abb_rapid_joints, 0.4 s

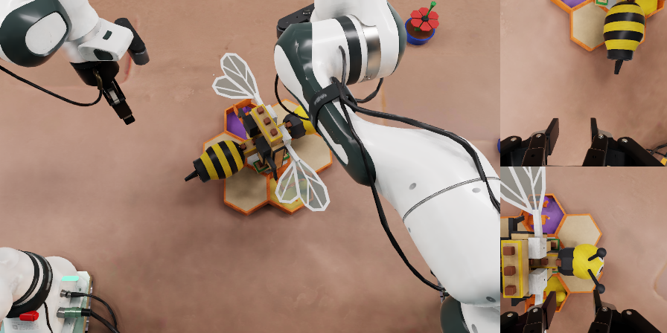R joints -51 -50 80 -115 51 102 -16, 374 -112 279, 4 2 -100, 50 -87 1, 46. L joints -50 -20 21 -139 -6 113 31, 332 299 268, -24 -14 -96, -82 -49 28, 40. Camera -89 19 1042, 36 1 -93, 0 -100 -2
T_ROB_R: MoveAbsJ [-51.3,-50.1,79.9,-114.9,50.8,101.8,-15.9], vmax, fine, tool0;
T_ROB_R: g_MoveTo 45.9;
T_ROB_L: MoveAbsJ [-50.2,-19.9,20.8,-138.7,-6.0,113.0,31.0], vmax, fine, tool0;
T_ROB_L: g_MoveTo 40.0;

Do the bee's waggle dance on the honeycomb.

T_ROB_R: MoveAbsJ [-46.4,-47.3,71.3,-121.9,46.3,99.0,-22.0], vmax, fine, tool0;
T_ROB_R: g_MoveTo 46.0;
T_ROB_L: MoveAbsJ [-50.3,-21.5,20.5,-140.0,-5.2,113.6,29.8], vmax, fine, tool0;
T_ROB_L: g_MoveTo 40.2;
